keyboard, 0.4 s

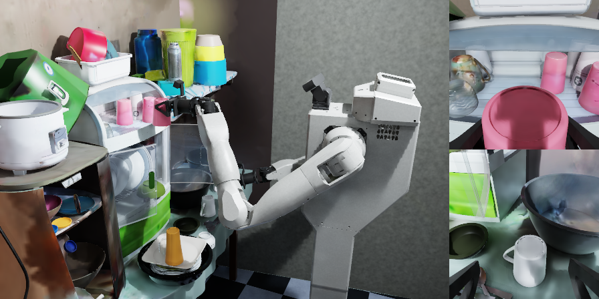R 17 919 2005, -96 28 11, 11 0 99, 83. L -259 418 1683, -91 5 41, 41 2 91, 66. Base. Head -7 36. Camera 1116, 0 34 94, 100 0 0

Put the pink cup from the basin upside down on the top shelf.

R> d10 f12 w60 i1 j2 L> a4 r5 w4 x17
